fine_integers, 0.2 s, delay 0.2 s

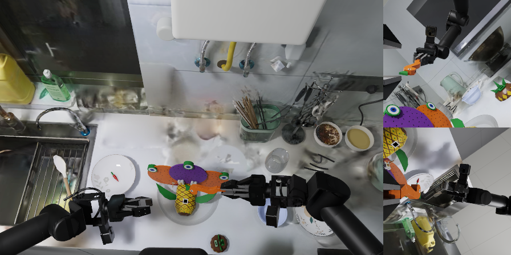R 338 -143 273, 7 95 -30, 55 22 81, 12. L 286 105 213, 9 -99 9, 71 0 -71, 37. Camera 52 -26 1252, 45 0 -89, 5 -100 2
33807,-14278,27344,-7275,-22121,-16531,1211,28641,10503,21280,6061,16744,-17663,3713

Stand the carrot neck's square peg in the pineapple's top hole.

31438,-9887,24651,-7593,-19563,-17691,0,28659,10506,21297,6058,16738,-17664,3766
